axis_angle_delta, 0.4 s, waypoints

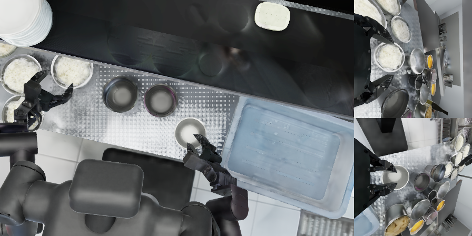R 241 -198 160, 47 44 -77, 87 -40 30, 36. L 377 348 166, 79 -19 -58, -26 -96 -4, 103. Camera 198 -137 1509, 9 1 -100, 21 -98 0

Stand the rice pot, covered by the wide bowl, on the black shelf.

right position: -4.1 4.0 -0.3; rotation: -0.44 0.12 0.89 12.6; gripper: 3.6
